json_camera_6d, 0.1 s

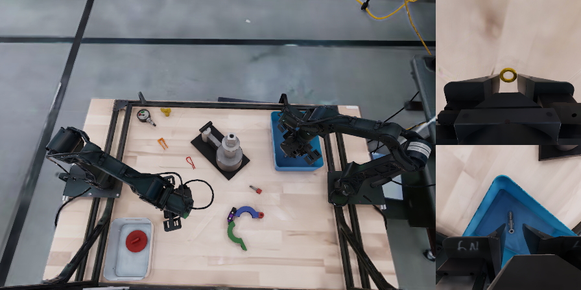R 285 11 1028, -9 37 93, -58 -78 25, 28. L -153 223 967, 16 39 91, -21 -88 42, 21. Camera 1031, 1 -42 -91
{"right": {"position": [0.285, 0.011, 1.028], "rotation": [-0.809, 0.514, -0.284, -0.580, -0.775, 0.249], "gripper": 0.028}, "left": {"position": [-0.153, 0.223, 0.967], "rotation": [-0.966, 0.252, 0.058, -0.206, -0.885, 0.418], "gripper": 0.021}}

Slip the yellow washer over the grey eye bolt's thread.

{"right": {"position": [0.305, 0.010, 1.075], "rotation": [-0.808, 0.504, -0.307, -0.587, -0.739, 0.331], "gripper": 0.027}, "left": {"position": [-0.154, 0.223, 0.968], "rotation": [-0.966, 0.253, 0.058, -0.206, -0.885, 0.418], "gripper": 0.000}}
